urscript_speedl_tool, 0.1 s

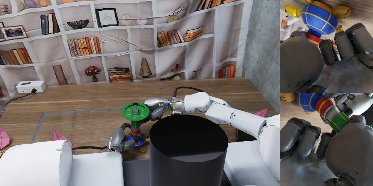R -12 674 716, -67 45 -59, 52 -27 -81, 42, tips -35 -147 229, -33 -199 229, -7 -148 128, 12 -151 122, 32 -151 116. L -20 744 711, 65 51 56, -64 -2 76, 39, tips -44 144 232, -45 194 233, -12 147 136, 10 150 133, 29 151 125. Camera 813, 0 59 81, 100 0 0

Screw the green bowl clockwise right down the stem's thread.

speedl(in_tool([-0.005, 0.003, 0.000, 0.58, -0.19, 0.31]), a=5) # right
rq_move(181) # right
set_thumb([0.000, 0.000, 0.000]) # right
set_index([0.000, 0.000, 0.000]) # right
set_middle([0.000, 0.000, 0.000]) # right
set_ring([0.000, 0.000, 0.000]) # right
set_little([0.000, 0.000, 0.000]) # right
speedl(in_tool([0.000, 0.000, 0.000, 0.00, 0.00, 0.00]), a=5) # left
rq_move(255) # left
set_thumb([0.000, 0.000, 0.000]) # left
set_index([0.000, 0.000, 0.000]) # left
set_middle([0.000, 0.000, 0.000]) # left
set_ring([0.000, 0.000, 0.000]) # left
set_little([0.000, 0.000, 0.000]) # left
